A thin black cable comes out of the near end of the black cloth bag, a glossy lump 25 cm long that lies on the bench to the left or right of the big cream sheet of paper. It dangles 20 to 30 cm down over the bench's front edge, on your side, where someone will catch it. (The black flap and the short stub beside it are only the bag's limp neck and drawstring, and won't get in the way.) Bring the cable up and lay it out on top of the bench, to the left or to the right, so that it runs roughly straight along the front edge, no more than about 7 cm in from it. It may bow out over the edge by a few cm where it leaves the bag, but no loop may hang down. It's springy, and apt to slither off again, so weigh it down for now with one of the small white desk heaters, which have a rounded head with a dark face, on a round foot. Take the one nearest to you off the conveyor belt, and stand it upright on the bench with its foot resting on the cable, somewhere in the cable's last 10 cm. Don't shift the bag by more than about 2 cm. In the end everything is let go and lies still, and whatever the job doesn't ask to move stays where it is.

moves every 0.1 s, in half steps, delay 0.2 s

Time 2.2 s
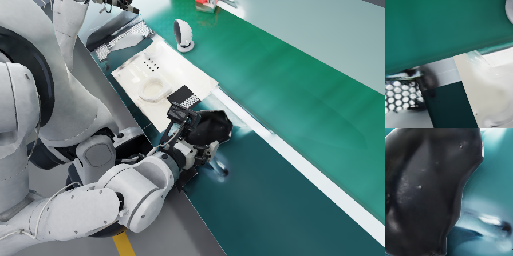C563 R485614293542560568585499448106e381587242 L414610475575559531538500408121e331606392

R474528459
R467530454500498500500e466470498
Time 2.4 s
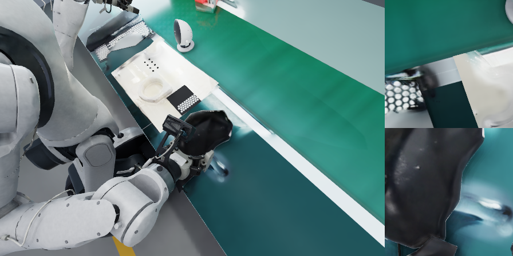C563 R482617288542562567585499448106e377584242 L414610475575559531538500408121e331606392

R460538442501498501500e465450485
R470528460
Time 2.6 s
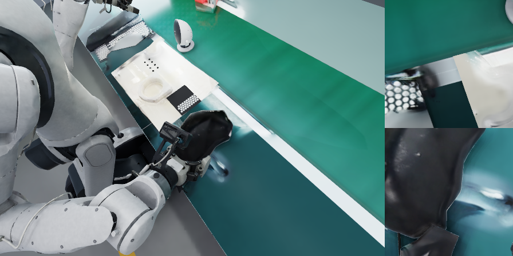C563 R479619285542561568586498449106e374581241 L414610475575559531538500408121e331606392

R467528463501498501491
R459528459503494497491e487416455
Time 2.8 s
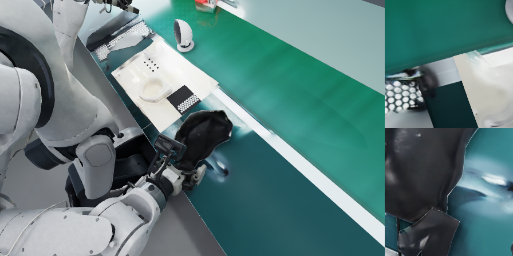C563 R476623280540561568586500449106e372577240 L414610475575559531538500408121e331606392

R442544450503492503494e491410454
R460532466501494504500
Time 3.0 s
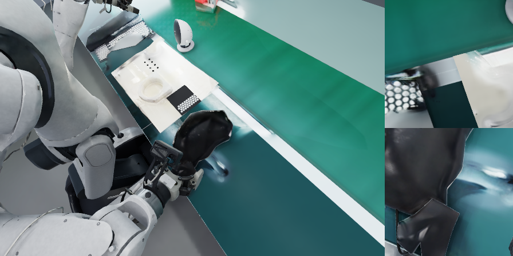C563 R473624277541558570587498451098e370571237 L414610475575559531538500408121e331606392

R458530471503494503493
R452530470507492496493e503462482
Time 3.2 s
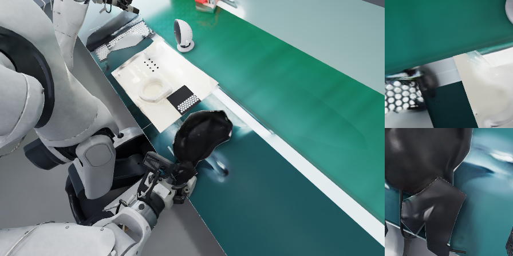C563 R469628273539558571588499453098e370565234 L414610475575559531538500408121e331606392

R440540460507490499495e505462482
R459528472503494503500
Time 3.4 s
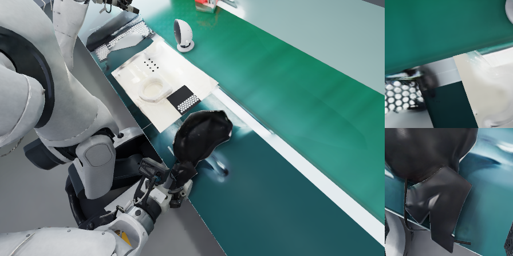C563 R465630271538555575590498456092e370561232 L414610475575559531538500408121e331606392

R462526472504494502493
R452528470509490498493e527464470
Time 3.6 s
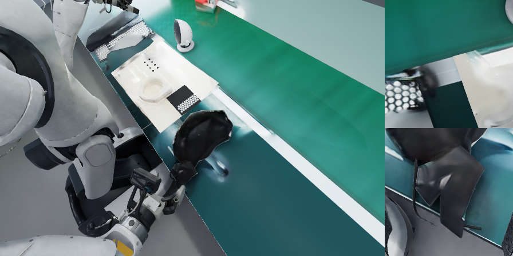C563 R460633267536554576591499458091e370559231 L414610475575559531538500408121e331606392

R444538461507492499500e538456464
R455530473503492503500
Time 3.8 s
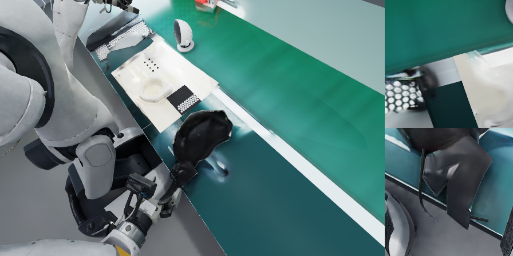C563 R456635265535550579592498460085e372556229 L414610475575559531538500408121e331606392

R465524478503494503494
R471518480504494499494
